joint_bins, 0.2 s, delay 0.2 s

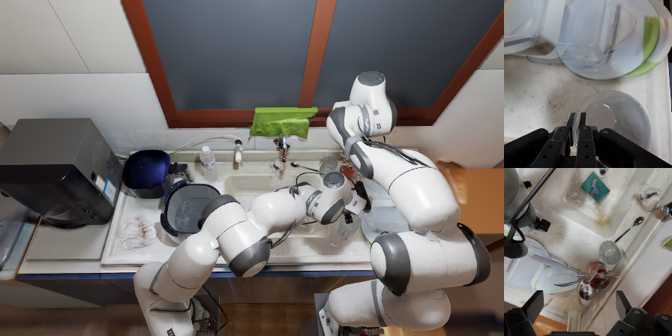R joints 9 -9 -8 -114 -10 110 -115, 537 -338 398, 9 -14 -99, 88 47 1, 88. L joints -58 37 -2 -98 -19 154 40, 370 -367 130, 4 -40 -92, -100 -9 0, 8. Camera -124 42 1277, 54 0 -84, -1 -100 0

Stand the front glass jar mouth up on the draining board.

128 128 128 128 128 128 129 255 128 131 128 129 128 129 129 0
